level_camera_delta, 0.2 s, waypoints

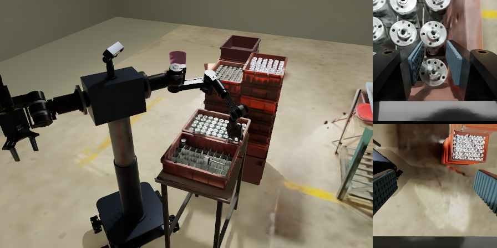R -688 801 925, 17 95 -27, -36 -19 -91, 84. L 343 1177 1525, 22 87 45, 92 -4 -38, 28. Base. Head 45 42. Camera 1279, 0 56 83, 100 0 0

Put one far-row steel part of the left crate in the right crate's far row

R500500500500500500500 L498503494499500500510 B500500500 E499500
